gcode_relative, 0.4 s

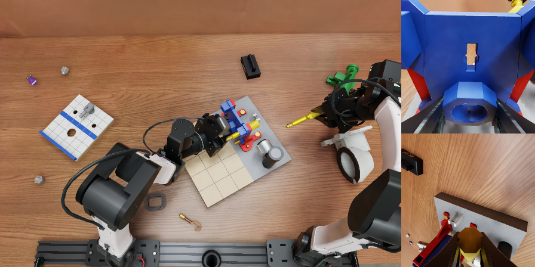R 362 -291 162, 32 39 -87, -75 -45 -48, 20. L 342 -52 99, 47 -84 -26, -88 -48 -1, 44. Camera 25 33 888, 36 0 -93, 0 -100 0

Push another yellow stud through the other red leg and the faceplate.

T1 G91 G1 X32.4 Y33.2 Z0.7 A4.0 B-2.7 C1.3 S0.0
T2 G91 G1 X0.7 Y-1.1 Z1.9 A-0.2 B-0.2 C-0.5 S0.0
